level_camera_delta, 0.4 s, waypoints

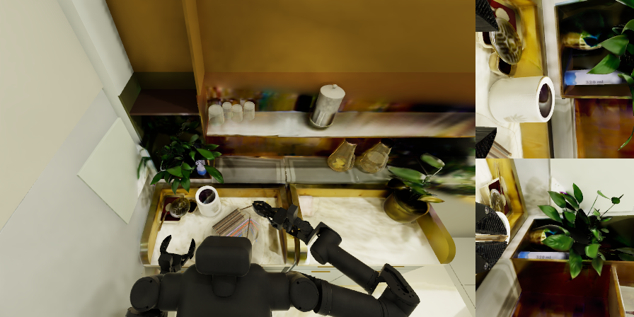R 84 912 466, -81 12 58, 58 2 81, 7. L -271 1058 370, 13 24 96, 99 3 -14, 105. Camera 1255, 0 77 63, 100 0 0

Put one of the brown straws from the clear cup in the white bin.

R456505525497500483493
